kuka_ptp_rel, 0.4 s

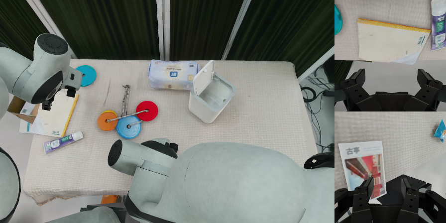R joints 28 6 30 -149 -21 117 37, 193 -46 86, -6 -62 -78, -10 -77 63, 45. L joints 20 0 0 -142 46 141 25, 438 480 168, -3 47 -88, -100 -6 0, 85. Camera 113 18 871, 38 3 -92, 7 -100 0

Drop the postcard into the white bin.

R: PTP_REL {A1 -0.08, A2 7.61, A3 -1.38, A4 1.29, A5 -5.58, A6 4.09, A7 4.96}
R: GRIP(44.7)
